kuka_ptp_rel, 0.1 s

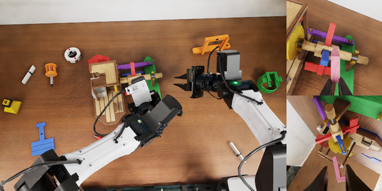R joints 4 90 57 -19 -46 99, 365 -102 178, 35 75 -55, -86 4 -50, 18. L joints -53 92 58 -17 -48 -58, 331 20 177, 84 11 -53, 27 -94 23, 8. Camera 19 32 914, 37 -2 -93, -4 -100 0

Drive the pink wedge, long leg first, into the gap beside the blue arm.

R: PTP_REL {A1 0.00, A2 -0.05, A3 0.00, A4 0.00, A5 0.00, A6 0.00}
R: GRIP(19.1)
L: PTP_REL {A1 -0.90, A2 1.26, A3 -0.71, A4 0.77, A5 -1.56, A6 1.45}
L: GRIP(0.0)
